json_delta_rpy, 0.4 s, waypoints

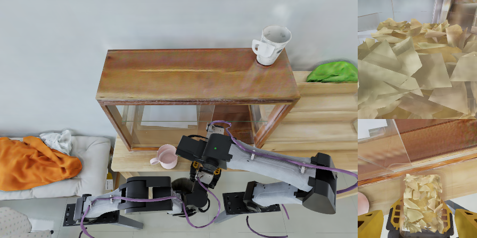R 164 -153 160, 47 -13 -87, -29 -96 -1, 65. L 158 -157 38, 92 -39 -3, -39 -92 0, 66. Camera -107 -43 889, 49 -1 -87, -6 -100 -3

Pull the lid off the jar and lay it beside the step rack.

{"right": {"position": {"x": -1.7, "y": -6.3, "z": 7.5}, "rotation": {"roll": -1.0, "pitch": -0.3, "yaw": -0.1}, "grip": 0.59}, "left": {"grip": 0.52}}
